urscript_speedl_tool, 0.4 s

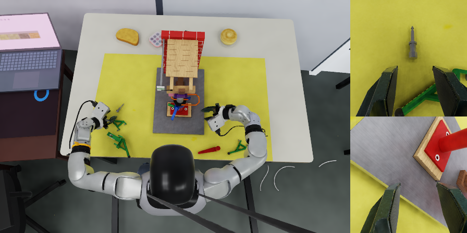R 140 965 307, -72 67 17, -43 -63 65, 38. L -272 993 317, 45 69 57, 80 -2 -60, 38. Camera 1024, 1 96 30, 100 -1 0

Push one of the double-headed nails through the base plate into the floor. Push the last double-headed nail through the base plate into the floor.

speedl(in_tool([-0.037, -0.039, -0.045, 0.42, -0.24, -0.52]), a=5) # right
rq_move(129) # right
speedl(in_tool([0.000, -0.001, 0.000, 0.00, 0.00, 0.00]), a=5) # left
rq_move(133) # left
